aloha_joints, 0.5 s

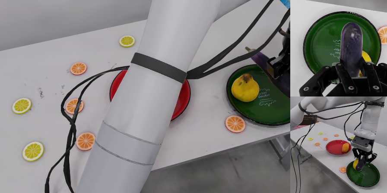R joints 40 104 170 -42 -55 -102 -87, 514 -235 134, 1 0 -100, -59 81 -1, 33. Camera -2 3 707, 56 15 -81, 19 -98 -4
[0.704, 1.823, 2.965, -0.730, -0.965, -1.774, -1.514, 0.37]

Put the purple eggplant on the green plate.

[0.604, 1.797, 2.935, -0.890, -1.020, -1.638, -1.614, 0.24]
